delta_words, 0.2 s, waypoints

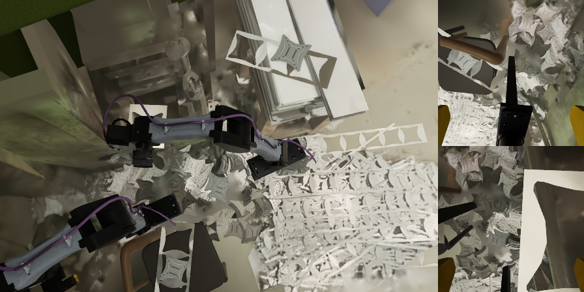R -258 976 202, -25 97 3, 1 -3 100, 92. L -448 889 -155, 1 100 1, -52 0 86, 93. Camera 1759, 0 98 21, 100 0 0

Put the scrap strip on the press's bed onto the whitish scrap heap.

R left 3 up 2 away 7 cw 2 tipleft 1 open 1 L right 0
